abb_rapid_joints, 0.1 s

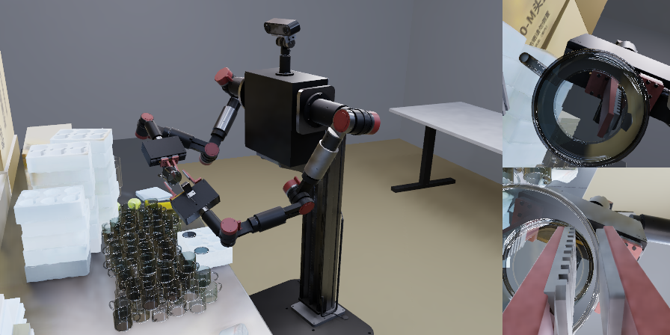R joints 136 -110 -56 -83 28 126 98, 453 -95 326, 3 87 -50, -100 4 1, 8. L joints -101 -114 91 -67 -98 76 82, 479 -37 328, 18 -87 46, -92 2 40, 69. Torso joints 650. Base. Camera 1165 1459 964, -52 -78 -34, -83 55 0
T_ROB_R: MoveAbsJ [136.0,-110.0,-56.0,-83.2,28.0,126.0,98.0], vmax, fine, tool0;
T_ROB_R: g_MoveTo 8.4;
T_ROB_L: MoveAbsJ [-101.3,-114.2,91.0,-67.1,-97.5,75.5,81.9], vmax, fine, tool0;
T_ROB_L: g_MoveTo 69.2;
Set_torso [649.6];
Set_base [0.0,0.0,0.0];

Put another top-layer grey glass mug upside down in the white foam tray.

T_ROB_R: MoveAbsJ [136.4,-110.6,-56.3,-83.2,27.5,125.8,98.7], vmax, fine, tool0;
T_ROB_R: g_MoveTo 2.1;
T_ROB_L: MoveAbsJ [-101.1,-114.8,91.4,-67.8,-97.0,74.9,81.5], vmax, fine, tool0;
T_ROB_L: g_MoveTo 69.5;
